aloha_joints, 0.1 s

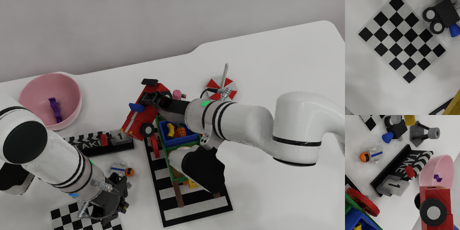R joints 45 101 -136 -95 18 50 -57, 447 22 195, 61 45 -65, 35 58 74, 30. L joints -47 -86 126 87 -78 -80 -104, 284 122 141, -10 -24 -97, 80 -60 7, 5. Camera 111 68 804, 45 -11 -89, -25 -97 0
[-0.820, -1.501, 2.203, 1.527, -1.355, -1.401, -1.818, 0.08, 0.788, 1.755, -2.370, -1.661, 0.318, 0.870, -0.996, 0.50]

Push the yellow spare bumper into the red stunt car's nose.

[-0.790, -1.479, 2.133, 1.449, -1.447, -1.411, -1.832, 0.00, 0.635, 1.824, -2.424, -1.717, 0.096, 0.788, -0.969, 0.00]
